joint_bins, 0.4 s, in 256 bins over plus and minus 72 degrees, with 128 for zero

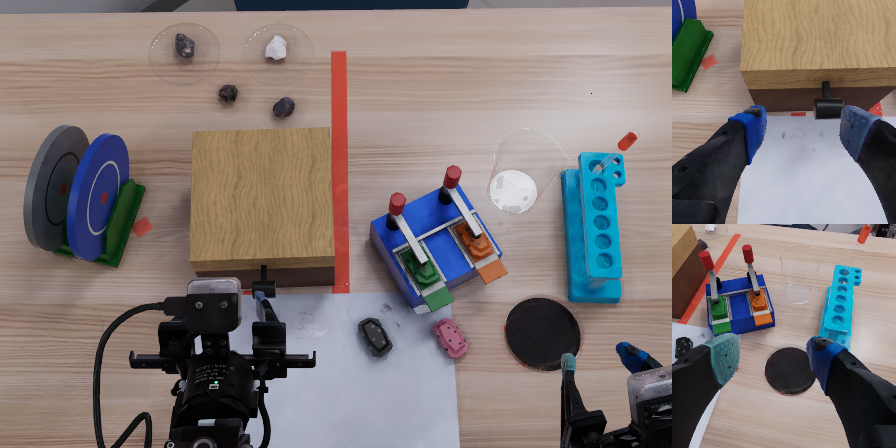R joints -29 86 -57 119 73 -33 57, 181 -220 191, 91 17 -38, 19 -98 1, 44. L joints 30 -7 17 111 0 19 22, 254 110 128, 84 0 -54, -1 -100 -1, 45. Camera 29 10 901, 36 0 -93, -1 -100 0

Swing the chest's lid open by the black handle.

128 128 128 128 128 128 128 121 112 133 135 101 122 136 113 125
